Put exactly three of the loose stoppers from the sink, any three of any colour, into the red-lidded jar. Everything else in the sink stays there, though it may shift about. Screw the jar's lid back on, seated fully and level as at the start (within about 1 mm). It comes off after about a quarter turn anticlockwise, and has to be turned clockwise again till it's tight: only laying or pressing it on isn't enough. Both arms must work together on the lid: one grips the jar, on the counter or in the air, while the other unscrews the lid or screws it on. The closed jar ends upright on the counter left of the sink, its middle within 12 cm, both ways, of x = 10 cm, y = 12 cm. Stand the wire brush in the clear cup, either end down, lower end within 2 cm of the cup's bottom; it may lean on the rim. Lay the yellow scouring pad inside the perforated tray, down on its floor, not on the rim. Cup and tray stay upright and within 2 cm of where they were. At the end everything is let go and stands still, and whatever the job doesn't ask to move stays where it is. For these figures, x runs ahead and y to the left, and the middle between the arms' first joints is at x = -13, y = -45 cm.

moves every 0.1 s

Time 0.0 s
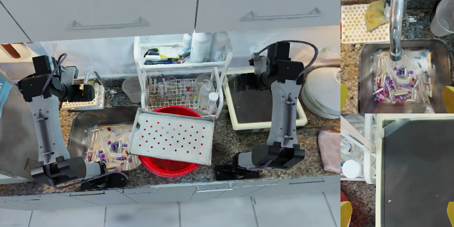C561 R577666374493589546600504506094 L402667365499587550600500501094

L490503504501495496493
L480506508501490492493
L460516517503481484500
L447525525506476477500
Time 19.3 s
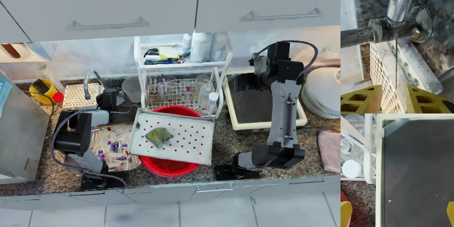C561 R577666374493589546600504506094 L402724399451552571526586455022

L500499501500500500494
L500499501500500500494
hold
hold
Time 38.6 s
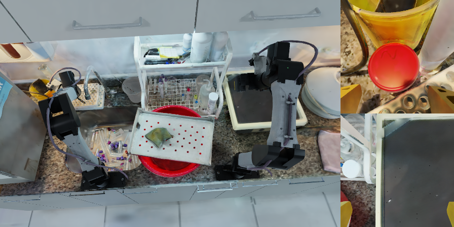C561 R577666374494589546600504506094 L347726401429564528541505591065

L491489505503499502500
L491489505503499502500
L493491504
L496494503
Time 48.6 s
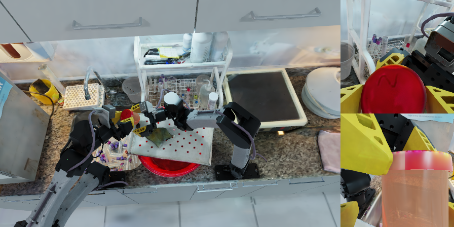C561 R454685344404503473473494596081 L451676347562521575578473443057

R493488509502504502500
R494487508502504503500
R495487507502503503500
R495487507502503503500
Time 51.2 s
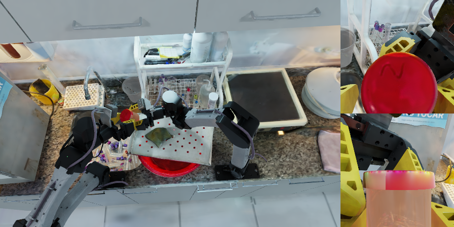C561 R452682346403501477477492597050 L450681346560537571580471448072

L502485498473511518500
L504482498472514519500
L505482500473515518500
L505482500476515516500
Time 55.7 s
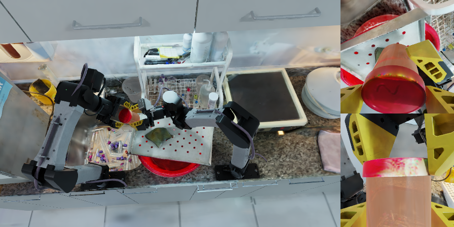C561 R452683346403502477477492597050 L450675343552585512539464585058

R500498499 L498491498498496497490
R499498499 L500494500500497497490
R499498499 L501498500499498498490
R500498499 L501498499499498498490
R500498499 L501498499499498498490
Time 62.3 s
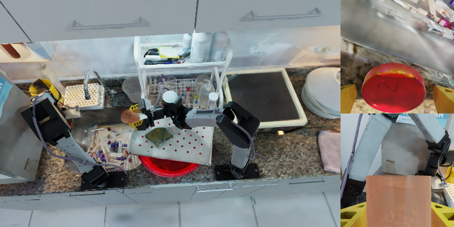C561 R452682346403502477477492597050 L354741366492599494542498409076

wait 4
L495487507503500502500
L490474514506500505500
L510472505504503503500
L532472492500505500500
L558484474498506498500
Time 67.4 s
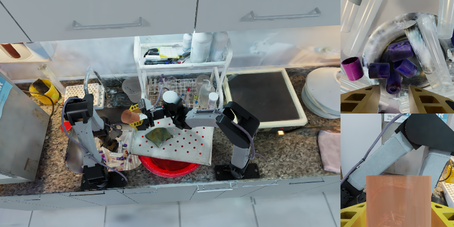C561 R452682346403502477477492597050 L403791353500600499588500452027

L497512497
L497508497
L497505497
L497503498
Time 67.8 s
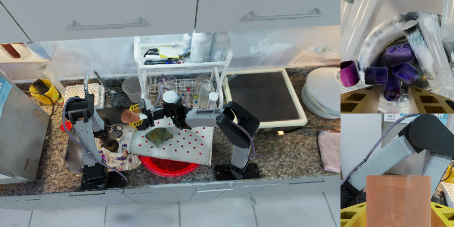C561 R452682346403502477477492597050 L403793353500600499588500452027

L497503498
L497503498
L498502497
L499501498
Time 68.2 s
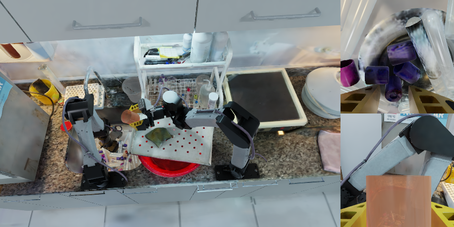C561 R452682346403502477477492597050 L403793353500600499588500452027

hold
hold
L500501499500500500495
L500501499500500500495
L500501499500500500490
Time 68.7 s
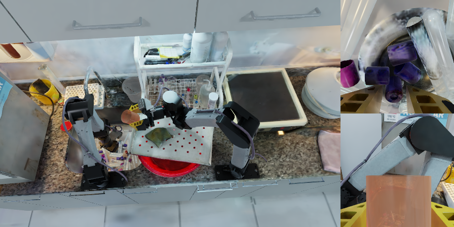C561 R452682346403502477477492597050 L403794353500600499588500452020

L500500499500500500490
L500500499500500500491
L500500499500500500495
L500500499500500500495
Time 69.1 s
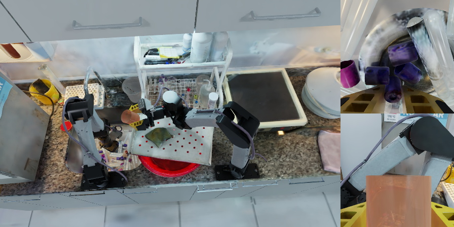C561 R452682346403502477477492597050 L403794353500600499588500452014

hold
L500500499500500500505
L499486508504500500500
L497472517508500501500
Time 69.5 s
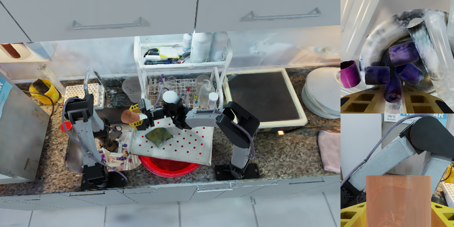C561 R452682346403502477477492597050 L403794353500600499588500452014

L492445531514499501500
L487424539517497501500
L491414528515496495500
L498414512512497490500
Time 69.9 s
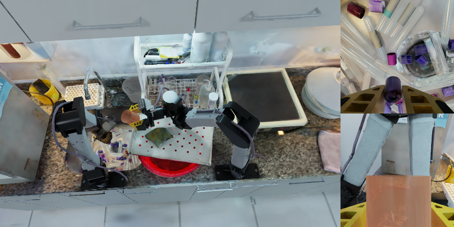C561 R452682346403502477477492597050 L399771360501599511590504456014

L511417497510499483500
L521419492510501479500
L531417490511503477500
L536414493513504476500
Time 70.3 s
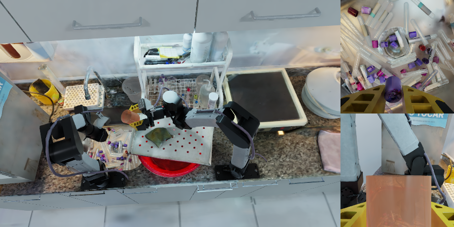C561 R452682346403502477477492597050 L405746352521597513590486459014

L539409501516506478500
L541406503517507480500
L542407500516508484500
L542407497514508487500
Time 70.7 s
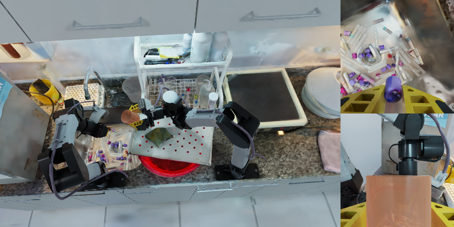C561 R452682346403502477477492597050 L417718348540589521584473452014

L542409495512509491500
L540411494511508494500
L538413491510506495500
L537415487509505495500
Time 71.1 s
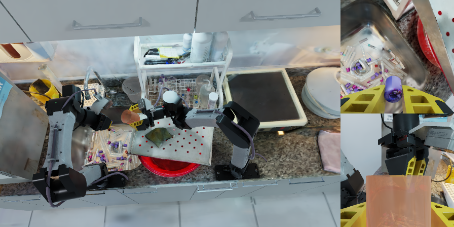C561 R452682346403502477477492597050 L429691346547585523576474441014

L535423488508504494500
L532431489508503493500
L527448490506502494500
L523462490503501494500
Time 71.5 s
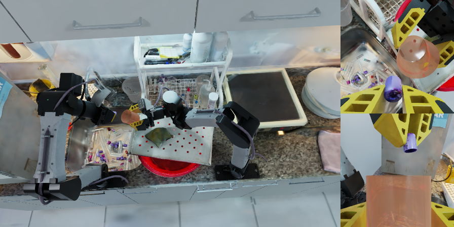C561 R452682346403502477477492597050 L439671344552581528571477434014

L520483492500499496500
L518496495499498497500
L515505498499497498500
L510512496498497500500
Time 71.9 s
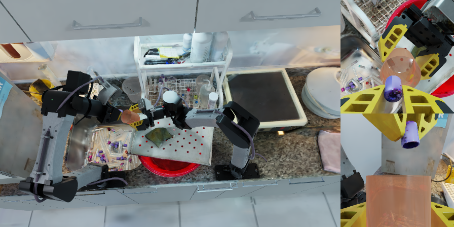C561 R452682346403502477477492597050 L445670345555579527570475433014

L508514496498497500500
L507513496
L506512496
L505511495
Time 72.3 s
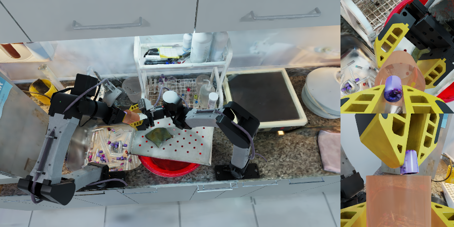C561 R452682346403502477477492597050 L448675346555579527570474434014

L503506495
L501502494
L500499495
L500498495
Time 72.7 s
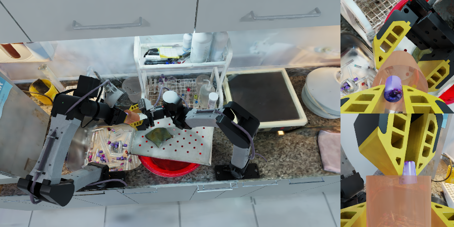C561 R452682346403502477477492597050 L449676346554580527571474435014

L500498495
L500498495
L499498496
L499499498
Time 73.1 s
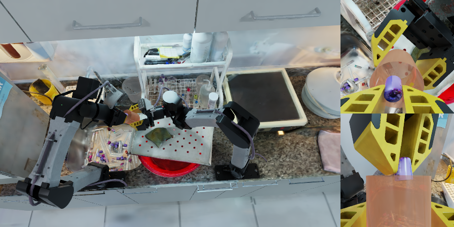C561 R452682346403502477477492597050 L449676345554579528571474434014

hold
hold
hold
hold
L500500499500500500514
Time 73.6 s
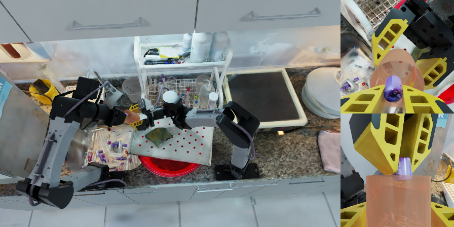C561 R452682346403502477477492597050 L449676345554579528571475435016

L500500499500500500513
L500500500500500500508
L500500500
hold
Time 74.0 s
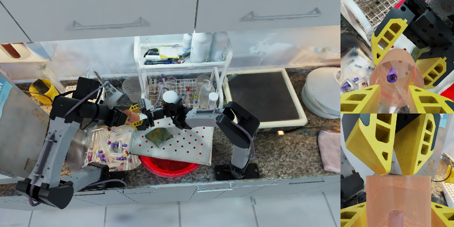C561 R452682346403501477477492597050 L449676345554579528571475435026

hold
L496491498
L491482496
L482487498502498502500
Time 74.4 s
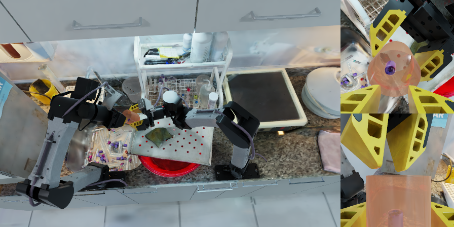C561 R452682346403501477477492597050 L447675342553581527572474436026

L477495504505498503500
L467517502503496506500
L459533498502495509500
L457556499498496509500
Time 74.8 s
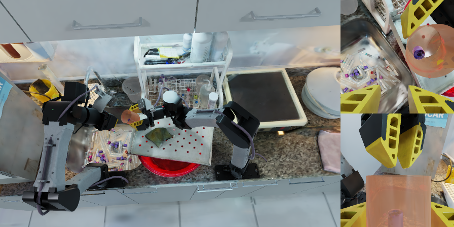C561 R452682346403501477477492597050 L435681342545583532580478443026

L459569504495497509500
L465577507491497506500
L470578505488496503500
L472575507483487498500
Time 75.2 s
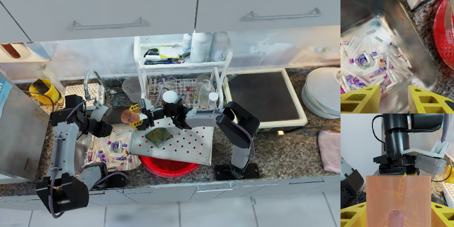C561 R452682346403501477477492597050 L424707344538589526585477453026

L472572508480479496500
L475562508479472495500
L477554505479468495500
L479549505479465497500
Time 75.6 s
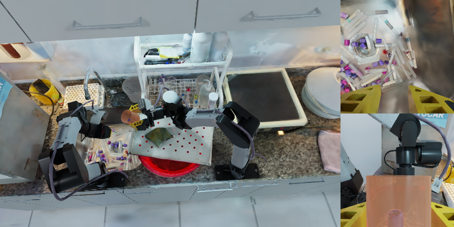C561 R452682346403501477477492597050 L416728348536591519593467482026

L479548506478464499500
L480548506478463502500
L480548506478462504500
L480548506479460507500
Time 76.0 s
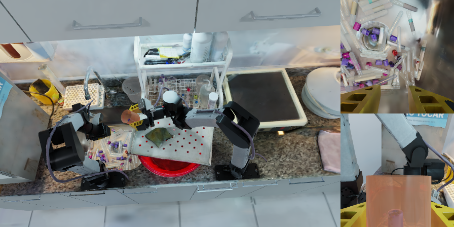C561 R452682346403501477477492597050 L409743352528595513593469521026

L480548506480460509500
L482548506482460512500
L482548506484459513500
L481546508488459515500
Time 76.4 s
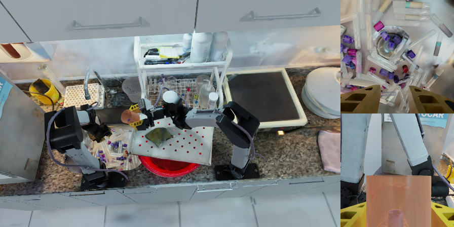C561 R452682346403501477477492597050 L405759356514599507580484557026

L479545509491458517500
L479543511495458518500
L479542512498458519500
L481537511500463517500
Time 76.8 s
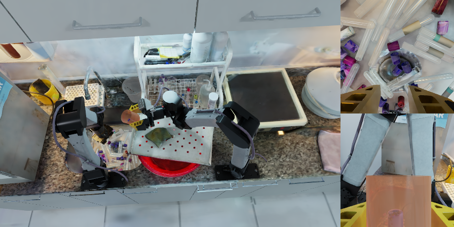C561 R452682346403501477477492597050 L402773359496600505555498583026

L482533509502468515500
L485530506501478511500
L488530503500486507500
L491526502499492505500
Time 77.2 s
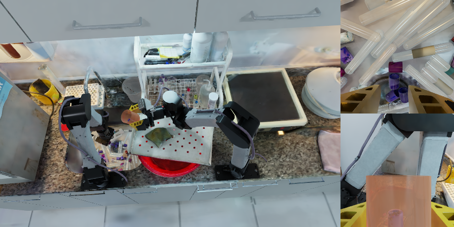C561 R452682346403501477477492597050 L399783361486599505537500593026

L492523502499496503500
L494514503499498503500
L494508503
L494505503
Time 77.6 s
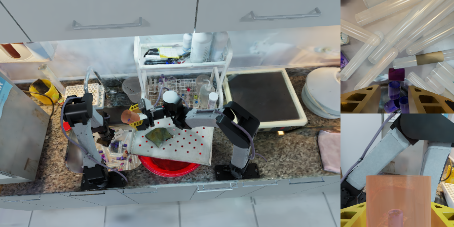C561 R452682346403501477477492597050 L399787360485599504535501594026

L495504503
L495504502
L495505502
L496504501
L497502501
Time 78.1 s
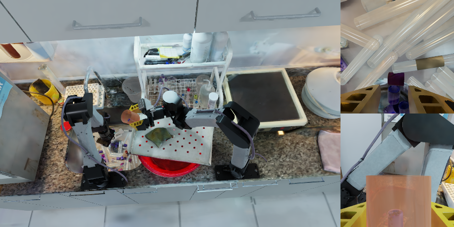C561 R452682346403501477477492597050 L398788361484599504535502594026

L498501501
hold
hold
hold
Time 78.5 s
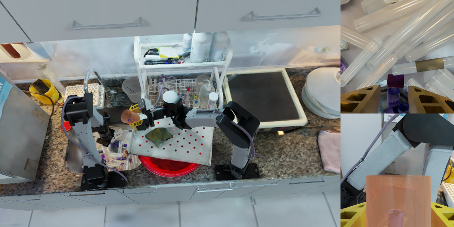C561 R452682346403501477477492597050 L397788361483598504534502594026

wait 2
L501500499500505499500
L502500498500510499500
L503500496500515499500
L505500492498518499500
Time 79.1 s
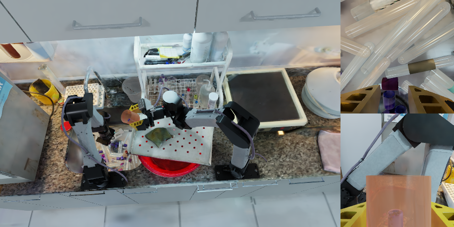C561 R452682346403501477477492597050 L397788363482598507541501591026

L506504489497520499500
L507508491498520498500
L506511492498516498500
L506514488496511497500
